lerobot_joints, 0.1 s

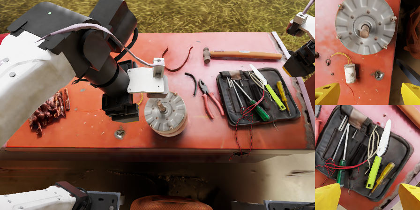R joints 1 104 98 -71 -11 -38, 385 -268 189, 21 20 -96, 66 -76 -1, 63. L joints -25 84 81 -76 12 59, 246 159 208, 9 -27 -96, -99 -10 -6, 66. Camera 45 86 613, 42 4 -91, 5 -100 -2
{"right_j1.pos": 1.1, "right_j2.pos": 104.0, "right_j3.pos": 97.7, "right_j4.pos": -71.2, "right_j5.pos": -10.9, "right_j6.pos": -38.1, "right_grip.pos": 67, "left_j1.pos": -25.0, "left_j2.pos": 84.0, "left_j3.pos": 80.6, "left_j4.pos": -75.6, "left_j5.pos": 12.0, "left_j6.pos": 58.5, "left_grip.pos": 70}

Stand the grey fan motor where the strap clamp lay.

{"right_j1.pos": 1.1, "right_j2.pos": 104.0, "right_j3.pos": 97.7, "right_j4.pos": -71.2, "right_j5.pos": -10.9, "right_j6.pos": -38.1, "right_grip.pos": 67, "left_j1.pos": -25.0, "left_j2.pos": 83.8, "left_j3.pos": 80.7, "left_j4.pos": -75.3, "left_j5.pos": 12.1, "left_j6.pos": 58.2, "left_grip.pos": 70}
